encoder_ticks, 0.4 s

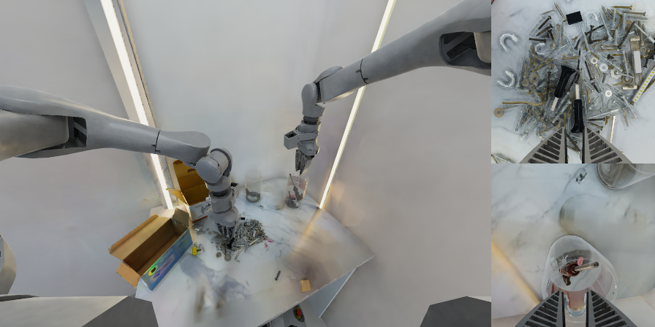R joints 60 -26 -147 -82 44 -14 61, 466 -229 222, 13 -6 -99, 96 28 11, 23. L joints -31 45 118 -119 -157 34 61, 242 94 66, 5 -3 -100, -38 -93 1, 16. Base. Camera -119 24 603, 86 0 -51, 0 -100 0
2727,1755,380,1114,2553,1893,2737,23,1697,2555,3392,691,262,2437,2737,16,0,0,2048

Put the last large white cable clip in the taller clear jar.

2736,1771,357,1118,2575,1907,2727,18,1657,2484,3451,741,224,2421,2698,18,0,0,2048
